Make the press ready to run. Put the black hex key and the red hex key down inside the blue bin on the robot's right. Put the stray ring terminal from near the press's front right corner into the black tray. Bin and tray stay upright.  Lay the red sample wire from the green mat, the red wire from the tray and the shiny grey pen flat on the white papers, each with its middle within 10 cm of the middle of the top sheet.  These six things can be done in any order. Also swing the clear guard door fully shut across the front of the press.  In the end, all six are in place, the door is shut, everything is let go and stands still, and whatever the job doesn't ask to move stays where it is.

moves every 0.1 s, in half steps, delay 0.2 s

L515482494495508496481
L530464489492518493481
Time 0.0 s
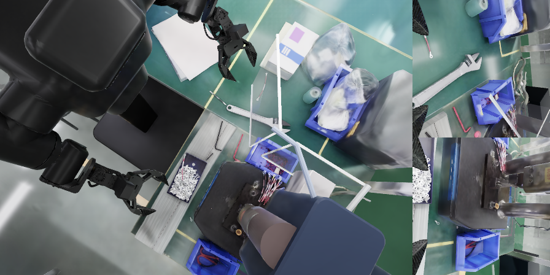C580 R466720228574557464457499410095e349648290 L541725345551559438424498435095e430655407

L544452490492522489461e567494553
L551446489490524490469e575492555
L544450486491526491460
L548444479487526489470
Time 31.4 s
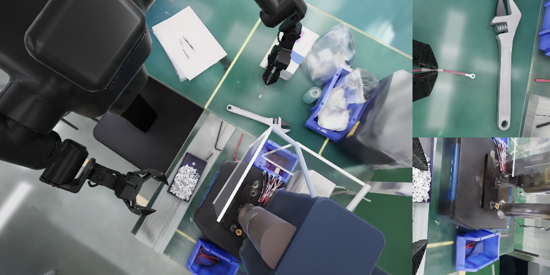C580 R466720228574557464457499410095e349648290 L567752351486590459406500533004e511647414

hold
L480498517500492500496
L457500534500484500496
L417506566503476501496
L401508578504472503496
L414510564506484506496
L415512557505484504496e469452532
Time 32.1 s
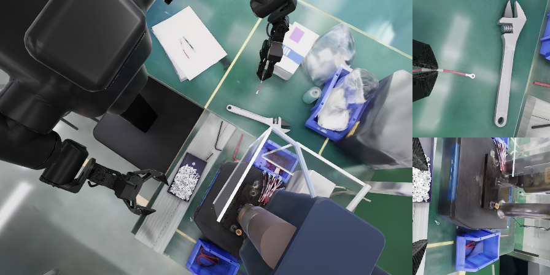C580 R466720228574557464457499410095e349648290 L559751358494589455402503518004e507637422

L436506545503484501496e449478532
L411506567502474504496
L395502580501464502496
L378504594502460504496
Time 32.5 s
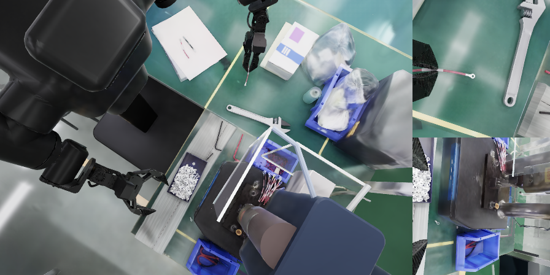C580 R466720228574557464457499410095e349648290 L545752368499590456400501506004e499627429

L380502591501462502496
L382502590501460502496
L382502590502460504496
L384500589501462502496
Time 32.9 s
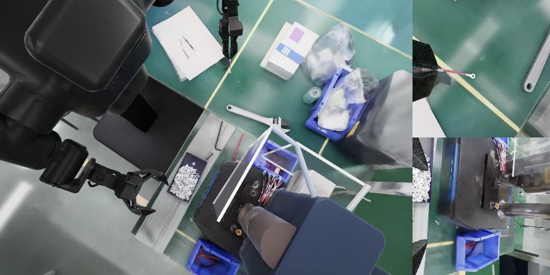C580 R466720228574557464457499410095e349648290 L523752385510590457402501478004e471623436

L385502586503462501496e379472476
L380506591504460503496e386478468
L404518571501466502496
L421532560501474502496
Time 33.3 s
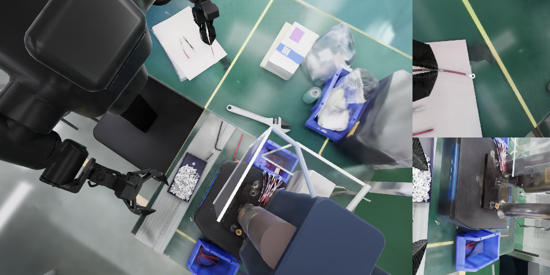C580 R466720228574557464457499410095e349648290 L501752402521590462412501453004e448617434

L460538530500486500496
L481542512
L501524497500500500514
L499510498500500500514
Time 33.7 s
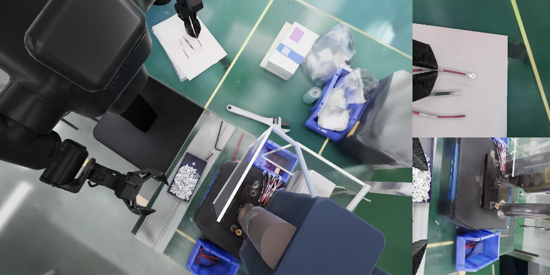C580 R466720228574557464457499410095e349648290 L488758411526590466420500440004e438618430

L500502500500500500512
L500502500500500500505
hold
hold
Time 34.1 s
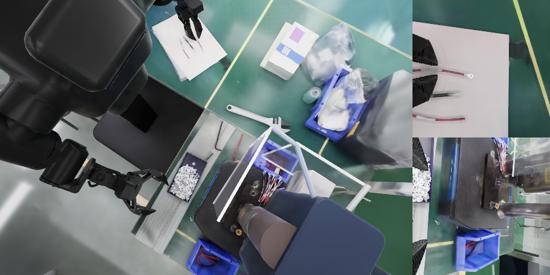C580 R466720228574557464457499410095e349648290 L488759411526590466420500440016e438621429

hold
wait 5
R507524483507498512486 L500480500
R513548468511494526486 L502460499
R532554440513492534465e560602378 L509428495500500500515
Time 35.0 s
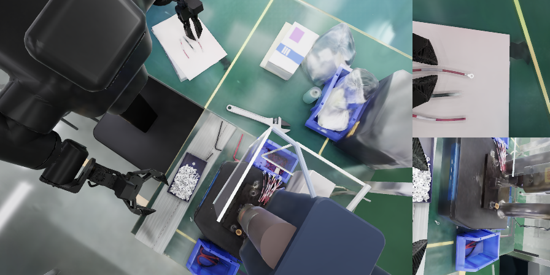C580 R464724228570563467457500410093e351653285 L488759411526590466420500440017e438618430

R540564427517490541471e598616344 L512408493500500500515
R547564409512488544460 L514410493500500500524
R555564407513490541471 L514422493500500500517
R566562424511492530471 L510444493500500500517
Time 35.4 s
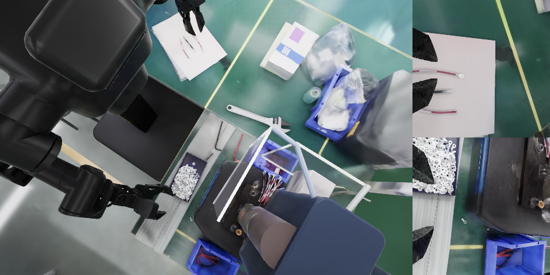C580 R466739220551584480462501408059e363667267 L490745410526590466420500440030e437608430

R567560435507494521482 L507460496502500499510
R555548462502496512490 L504480498500500500506
R542532478 L504492498
R525516491
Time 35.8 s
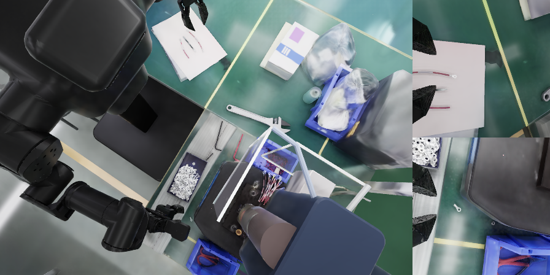C580 R475753208533594489466501406027e388677245 L492735409526590466420500440048e436599429

R508504498e502496490
Re495496491
R500500496
hold
